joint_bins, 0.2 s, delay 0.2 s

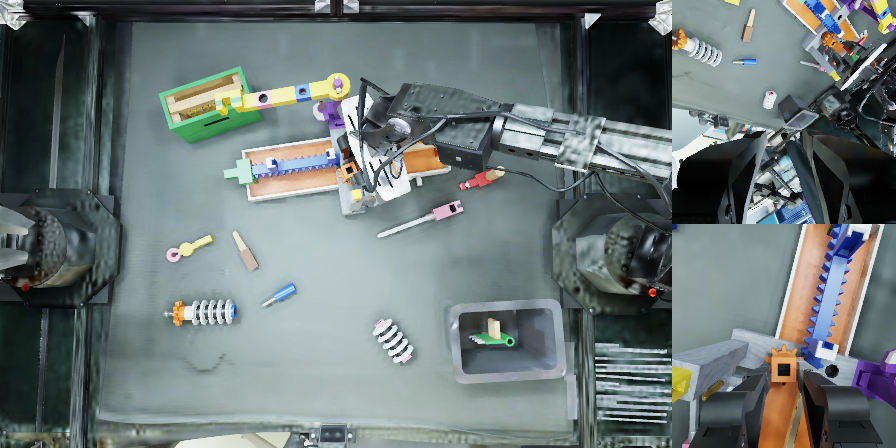R joints -23 16 9 13 53 129, 129 -26 74, -10 23 -97, 92 40 0, 22. L joints 2 -63 32 -1 77 -136, 2 300 329, 0 -68 -73, 74 -50 46, 27. Camera -5 -7 717, 7 1 -100, 1 -100 0

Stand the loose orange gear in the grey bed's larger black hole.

128 128 128 128 128 128 0 128 128 128 128 128 128 112
